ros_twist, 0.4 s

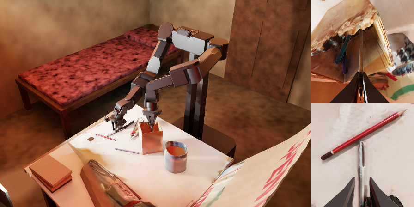R 609 -134 25, 34 -6 -94, -20 -98 -1, 24. L 560 146 187, 31 27 -91, -46 88 10, 7. Camera 1543 1059 1255, -61 -55 -56, -67 74 0

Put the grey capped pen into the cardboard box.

right_twist: {linear: {x: 0.003, y: -0.002, z: -0.013}, angular: {x: 0.00, y: 0.00, z: -0.01}}
right_gripper: {position: 0.024}
left_twist: {linear: {x: -0.003, y: -0.002, z: -0.061}, angular: {x: 0.00, y: -0.01, z: 0.00}}
left_gripper: {position: 0.005}
